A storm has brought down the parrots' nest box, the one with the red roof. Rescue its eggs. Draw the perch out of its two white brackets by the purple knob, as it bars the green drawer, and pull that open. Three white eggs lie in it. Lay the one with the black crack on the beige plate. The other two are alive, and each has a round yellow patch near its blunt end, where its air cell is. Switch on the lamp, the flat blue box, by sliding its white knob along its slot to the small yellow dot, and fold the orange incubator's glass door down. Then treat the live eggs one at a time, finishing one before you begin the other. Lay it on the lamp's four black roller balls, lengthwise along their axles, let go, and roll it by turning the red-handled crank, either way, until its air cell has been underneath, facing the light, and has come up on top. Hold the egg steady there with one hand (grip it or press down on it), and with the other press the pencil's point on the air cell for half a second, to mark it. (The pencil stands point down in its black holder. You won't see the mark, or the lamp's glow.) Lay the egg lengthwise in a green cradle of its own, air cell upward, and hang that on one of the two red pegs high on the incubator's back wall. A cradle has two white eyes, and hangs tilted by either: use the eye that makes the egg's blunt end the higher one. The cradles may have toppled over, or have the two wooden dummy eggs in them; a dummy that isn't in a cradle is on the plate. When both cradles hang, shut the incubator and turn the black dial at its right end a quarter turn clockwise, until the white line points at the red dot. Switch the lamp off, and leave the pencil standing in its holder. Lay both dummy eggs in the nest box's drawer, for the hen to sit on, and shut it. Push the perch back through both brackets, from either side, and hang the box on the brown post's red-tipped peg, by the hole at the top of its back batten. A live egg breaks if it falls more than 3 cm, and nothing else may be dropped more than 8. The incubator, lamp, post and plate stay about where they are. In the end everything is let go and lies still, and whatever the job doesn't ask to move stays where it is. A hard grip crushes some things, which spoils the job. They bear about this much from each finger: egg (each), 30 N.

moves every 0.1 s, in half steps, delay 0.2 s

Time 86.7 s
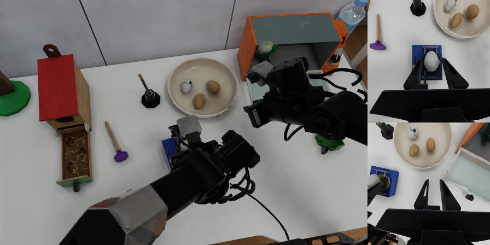C563 R545644334467579553585500553028 L506653309477573565594498535050

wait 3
L502468490
L504434480502502498500
L494440499509512498494
L479458520515522497494
R478500469498504498500 L459476530515524497488
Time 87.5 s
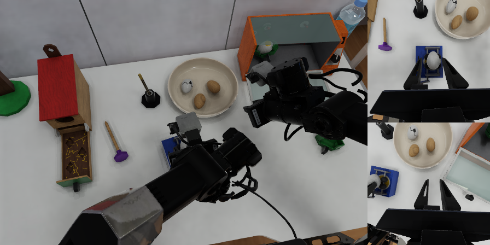C563 R545644334467579553585500553028 L505645308479572566595499531048

R456502436496508497500 L446478536515522495491
R430500406498504498500 L438470542522526494495
R422500392498506498500 L433468549524532495500
R417500387496504497500 L414464560527538496500
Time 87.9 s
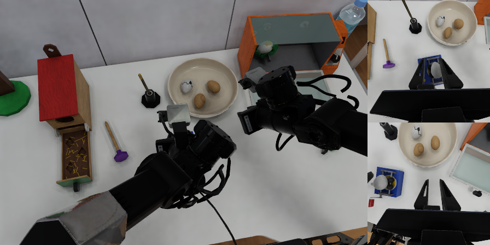C563 R539644328471579554588500547028 L500643315492566575599497513036

R417502387496502497500 L404460570532544494500
R417500391496504497500 L397464571532542494500
R417502391496504497500 L400470569529538496500
R420502395496504497500 L419480557523530499500
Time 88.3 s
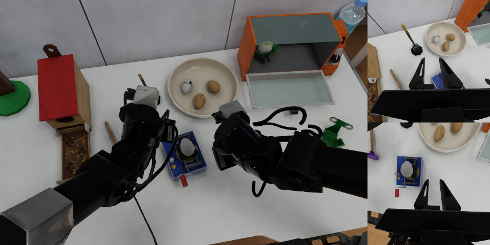C563 R525644306476580554592501540028 L487637328522550584597496478036

R423502400496504497500 L435488548516522499500
R439502422499502496500 L464500527506510499500
R451502441499500496500 L483504513
R476502470
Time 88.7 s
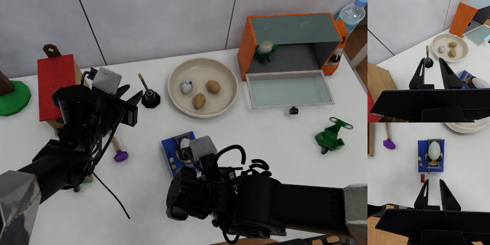C563 R509644285480582553594500534028 L472632339540537584590499457036

R490500490 L504498499
L504498499
hold
hold
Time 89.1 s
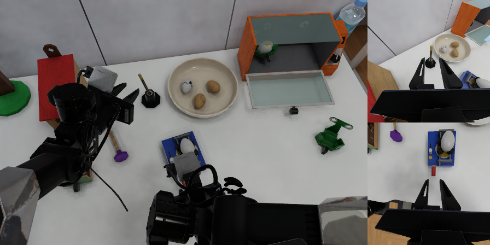C563 R506645281481583553594500534028 L471633339540537584590499457036

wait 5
R495526515 L513510527
R490552529 L526522552498500498500
R493560533 L529532559
R498558530 L525540554
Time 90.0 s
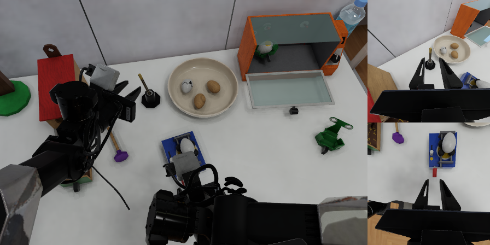C563 R505646283479582553594501534028 L473632342541535584590500456036

R498532518 L514528531
R500514508 L505518513
R500502502500500500494 L499510504498500500494
R500502500500500500494 L500498502500500500494
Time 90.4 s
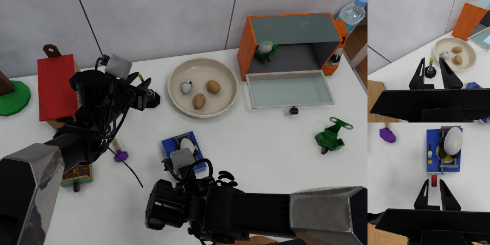C563 R504655287481582553594499534028 L477637350541536584590499456036

R500502500500500500488 L498498502500500500488
R500502500500500500488 L498498502500500500488
R500502500500500500490 L498500502500498500488
R500502500500500500495 L500500500500500500489
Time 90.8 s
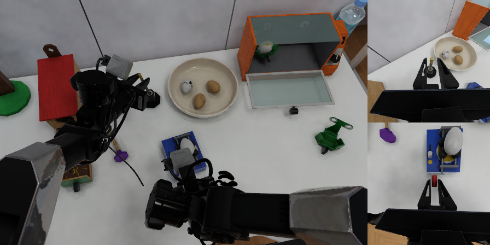C563 R504655287481582553594500534016 L477637350541536583590499456024

L500500500500500500491
L498500500500500500493
L500500500500500500495
R500500500500500500505 L500500500500500500495
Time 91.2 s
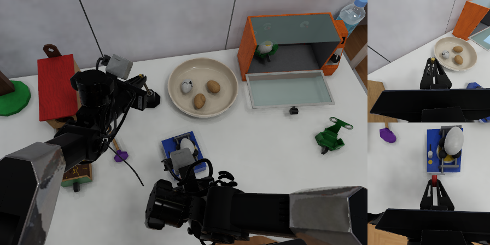C563 R504655287481582553594500534012 L477637350541536584590499456007

L500500500500500500495
L500500500500500500495
L500500500500500500504
hold
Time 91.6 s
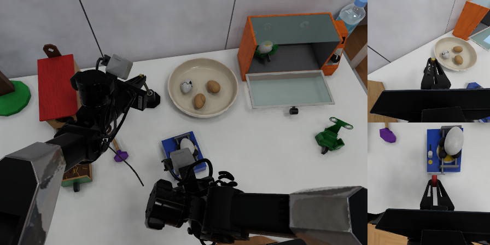C563 R504655287481582553594500534012 L477637350541536584590499456006

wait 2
R505492503
R511486504
R519482508
R524484511
R528492512
R528498512
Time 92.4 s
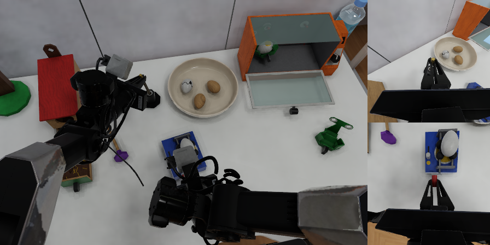C563 R506653288480582553594500534012 L477637350541536584590499456006

R528508512
R525514509
R521520508
R517522508
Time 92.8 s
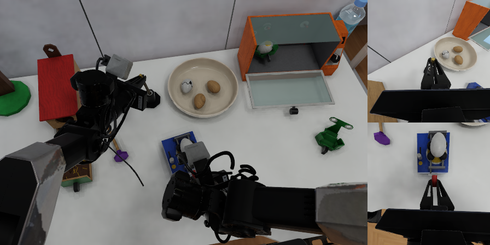C563 R512653290481582554594500534012 L477637350541536584590499456006

R509526504
R504530501
R498528500
R493528496
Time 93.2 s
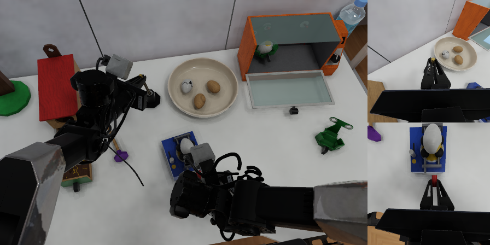C563 R513657291481582554594500534012 L477637350541536584590499456006

R483524492
R479520492
R475514493
R475510491
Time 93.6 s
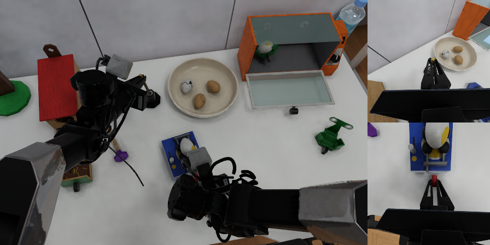C563 R511662290480582553594501534012 L477637350541536584590499456006

R474504488
R473498490
R473490490
R475482491
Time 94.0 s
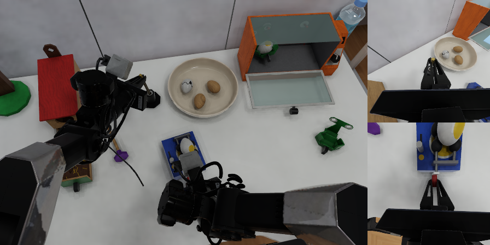C563 R507663289481582553594500534012 L477637350541536584590499456006

R481474494
R487468495
R492478498
R496488499
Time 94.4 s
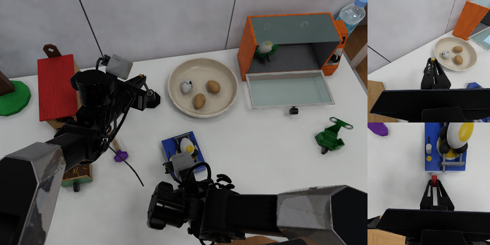C563 R504660287482583553594499534012 L477637350541536584590499456006

R500494500
R500494500
R500494500
R500494500
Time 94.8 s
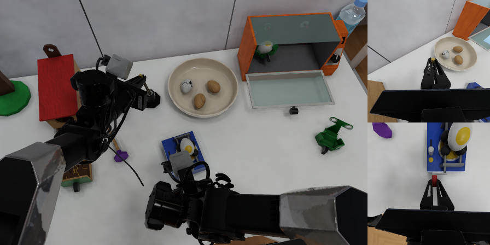C563 R503659287482583553594499534012 L477637350541536584590499456006

R500496500
hold
hold
hold
hold
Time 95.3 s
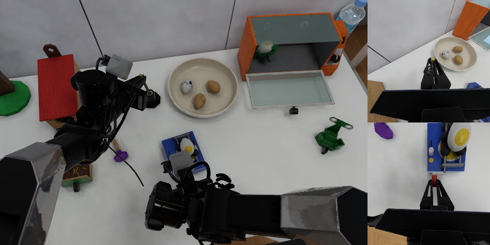C563 R503658287481583553594500534012 L477637350541536584590499456006

hold
R500500500502500502519 L496482497
R500500500502500502519 L495464495
R500470490500498502511 L493450492
R504448482 L495444493
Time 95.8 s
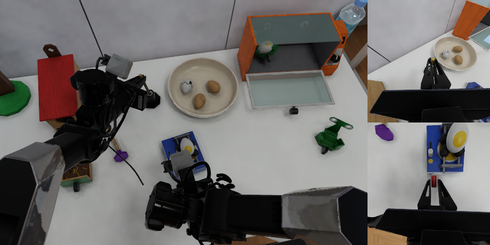C563 R503657287481582554594500533029 L477636350541538583590498456006

R503440517485500503520 L496434471506502501500
R503446556470500506520 L496428450507504506500
R510464588467506503511 L500436412514510511500
R511478592469508504500 L504454384519512516500
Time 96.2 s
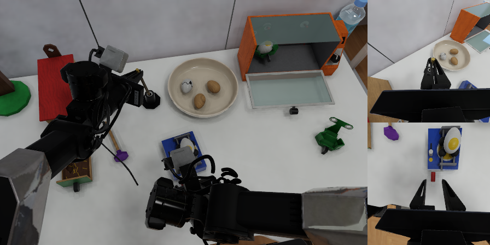C563 R505649287481586547593502536044 L476627346541537583590499456006

R507492575475506503500 L514472362521516519500
R505496564481504502500 L522474355522518521500
R501496543487502501500 L528474355526520522500
R499496533491502502500 L534476354528522522500
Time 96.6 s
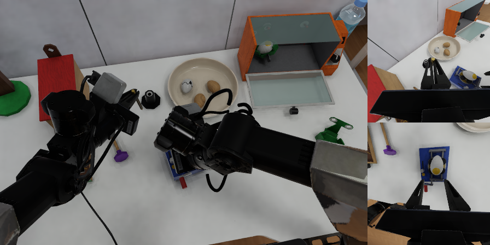C563 R507645301480594528594510532050 L477622325544534583584516449006

R497500516 L540484355528524524500
R498502510 L546488358530524525500
R497504504 L552494366530526525500
R497502504 L558500369530528525500
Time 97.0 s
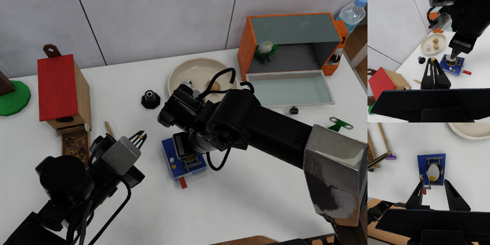C563 R508644306480595523594512531050 L484620299550528582571540443006

R497502504 L563508384528526524500
R497504504 L571518396525528526500
R498502502 L579524443518524520500
R500502500 L587530483513518517500
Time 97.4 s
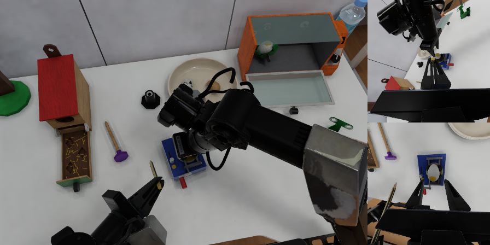C563 R507644306480595523594512531050 L496620275558521579551567446006

L572532525505508513500
L563532542498504508500
L551520549
L545518550
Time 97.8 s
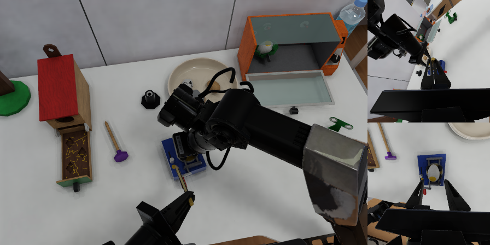C563 R507644306480595523594513531050 L510624276563520575542573446006

L528516530
L511512515
L502506502
hold
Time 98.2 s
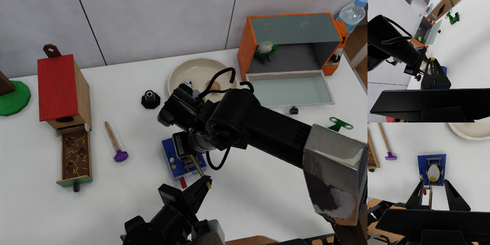C563 R507644306480595523594513531050 L516626282562521575541573446006

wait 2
R497520505493498496500
R492540509487494495500
R491552512485496493500
R494550509488496491500
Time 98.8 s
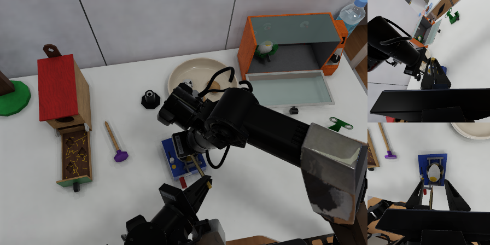C563 R507646306479596520594513532050 L516626282562521575541573446006

R495526505495498497500
R498510502
R500498498500500500494
R502498498500500500494
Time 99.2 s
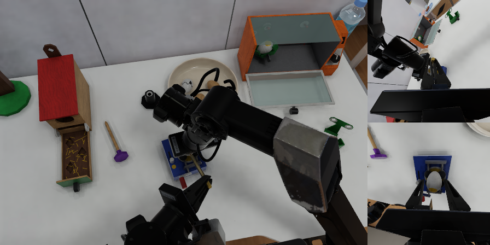C563 R505654308483598513593512534050 L516626282562521575541573446006

R500500500500500500488
R500500498498500500488
R500500498500500500488
R502500500500500500490
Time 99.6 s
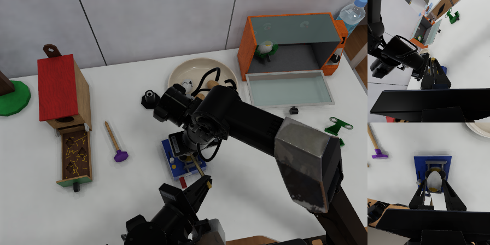C563 R505654308483598513593512534038 L516626282562521575541573446006

R500500500500500500492
R500498500500500500494
R500500500500500500494
R500500500500500500504
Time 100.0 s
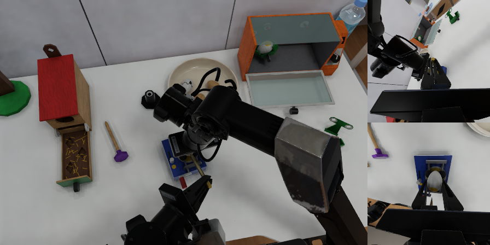C563 R505654308482598513593512534034 L516626282562521575541573446006

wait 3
L500508502500500500505
L497516504
L497520504
L497524504
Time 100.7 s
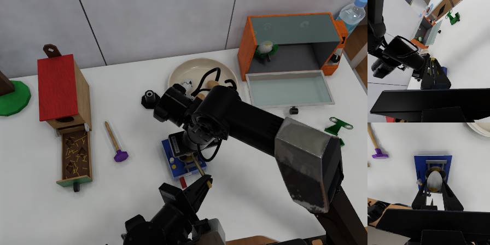C563 R505654308482598513593512534034 L516625282563519575542573446006

L497520504
L495518505
L494518507
L496516507
